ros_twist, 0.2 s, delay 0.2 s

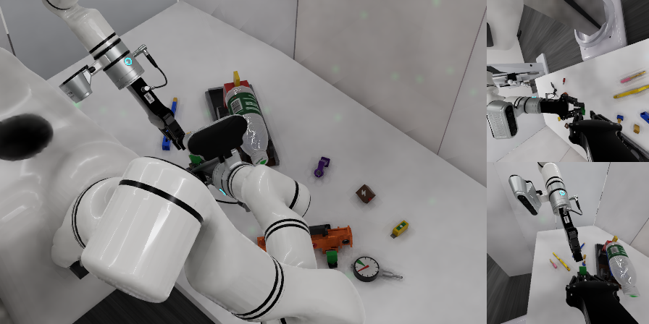R 316 83 94, 22 76 -61, 97 -24 4, 17. L 312 125 128, 12 -71 -69, 21 70 -69, 20. Camera -194 -531 1012, 47 46 -75, 70 -71 0

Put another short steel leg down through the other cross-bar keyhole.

right_twist: {linear: {x: 0.000, y: 0.000, z: 0.000}, angular: {x: 0.00, y: 0.00, z: 0.00}}
right_gripper: {position: 0.000}
left_twist: {linear: {x: 0.004, y: -0.018, z: -0.014}, angular: {x: 0.00, y: 0.00, z: 0.00}}
left_gripper: {position: 0.019}
